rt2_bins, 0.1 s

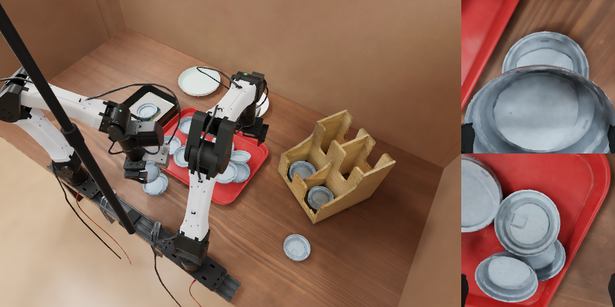R 393 -168 134, -1 1 -100, 31 -95 -1, 95. L 135 43 96, 5 -8 -100, -85 -53 0, 87. Camera -165 -501 965, 48 33 -81, 57 -82 0

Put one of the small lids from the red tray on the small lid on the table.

0 129 131 116 131 130 150 0 129 125 121 130 129 128 32
